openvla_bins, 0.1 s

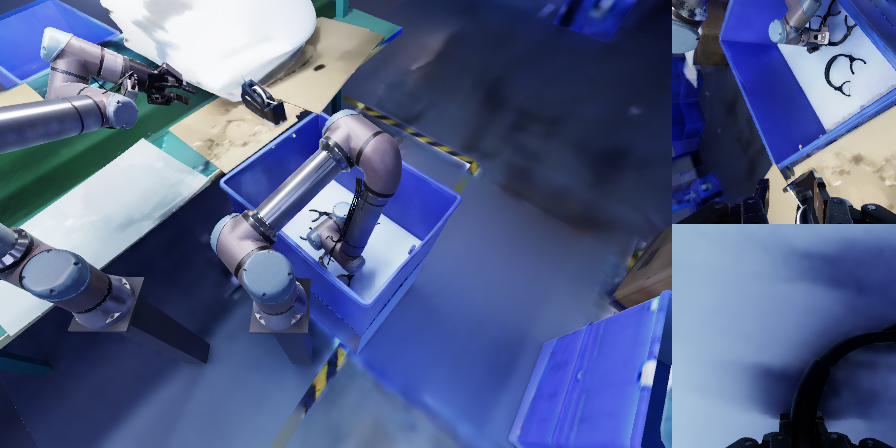R 42 118 1429, 5 53 85, -50 75 -44, 21. L -439 -382 974, 69 9 72, -67 46 59, 40. Camera 941, 0 -53 -85

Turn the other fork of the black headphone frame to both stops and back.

128 128 128 128 128 128 117 128 128 128 128 128 128 117
